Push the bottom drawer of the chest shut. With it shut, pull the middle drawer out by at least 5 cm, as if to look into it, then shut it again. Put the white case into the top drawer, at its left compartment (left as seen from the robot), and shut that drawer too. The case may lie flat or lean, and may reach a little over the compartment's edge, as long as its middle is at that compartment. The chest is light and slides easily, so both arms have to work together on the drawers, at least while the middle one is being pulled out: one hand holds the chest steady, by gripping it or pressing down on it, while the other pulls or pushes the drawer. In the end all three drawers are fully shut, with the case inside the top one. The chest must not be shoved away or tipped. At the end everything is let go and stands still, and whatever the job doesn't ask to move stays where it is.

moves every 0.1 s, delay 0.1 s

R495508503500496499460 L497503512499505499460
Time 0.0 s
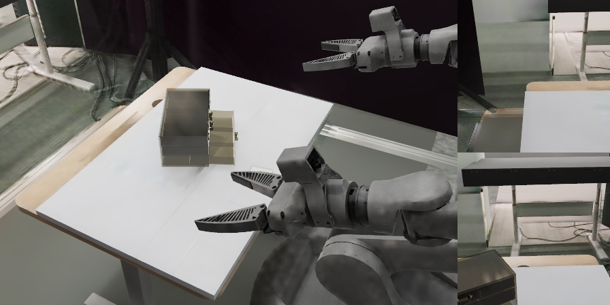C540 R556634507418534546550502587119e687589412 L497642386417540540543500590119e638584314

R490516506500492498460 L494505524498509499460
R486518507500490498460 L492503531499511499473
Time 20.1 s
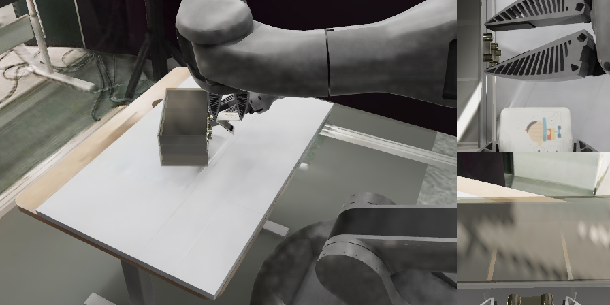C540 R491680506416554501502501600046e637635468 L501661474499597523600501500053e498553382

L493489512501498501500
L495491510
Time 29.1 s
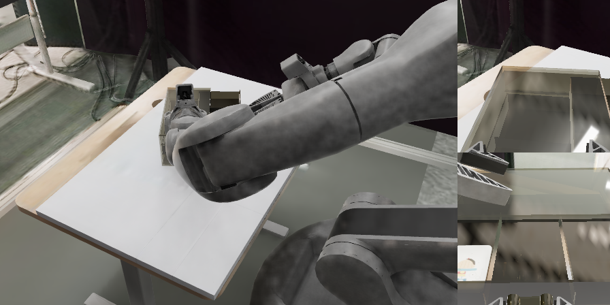C540 R514680506416553501502501600033e658630463 L472673495487546588599500515071e498579358

L502504498
L502504498
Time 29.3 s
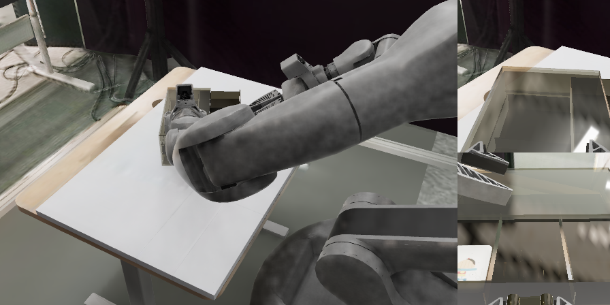C540 R514680506416554501502501600033e657630463 L473673495487546588599500515071e498579358

L502504499
L502504499
L502504498
L502504498
L502504498
L502504498
L502504498
L502504498
L502504498
R489500500 L502504498
R478500500 L502504498
R472500500 L502504498
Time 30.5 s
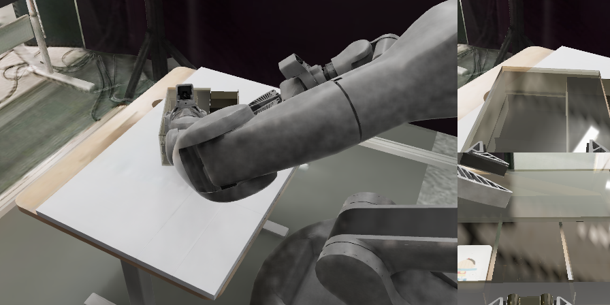C540 R510680506416554501502501600033e655631464 L473673495487546588599500515071e498579358

R472499500 L502504498
R472499500 L502504498
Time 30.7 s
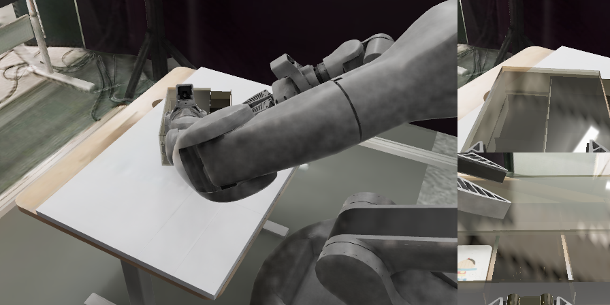C540 R504680506416554501502501600033e649633465 L473673495487546588599500515071e498579358

R472499500 L502504498
R473499500 L502504498
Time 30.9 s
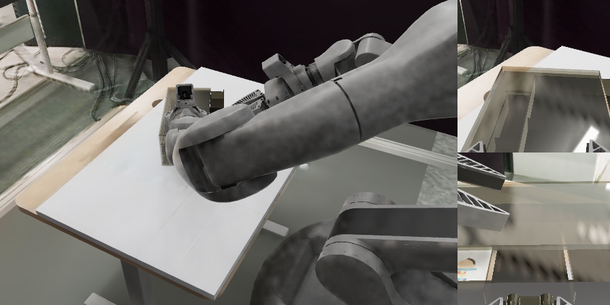C540 R500680506416554501502501600033e645634466 L473673495487546588599500515071e498579358

R475499500 L502504498
R481499500 L502504498
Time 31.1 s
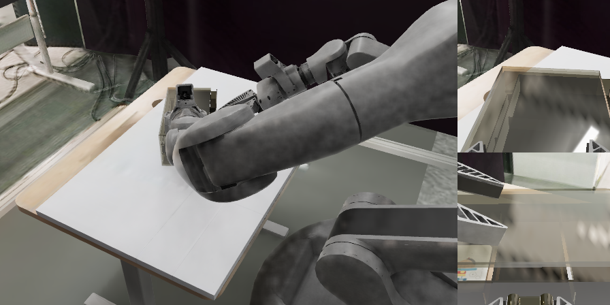C540 R495680506416554501502501600033e641634467 L473673495487546588599500515071e498579358

R486499500 L502504498
R492499500500500500515 L502504498
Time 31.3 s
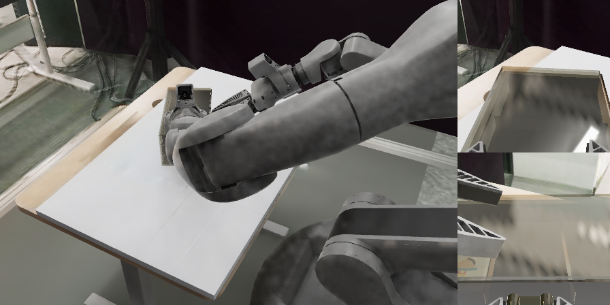C540 R492680506416554501502501600033e638635468 L473673495487546588599500515071e498579358

R496499500500500500515 L502504498
R497497500500500500510 L502504498
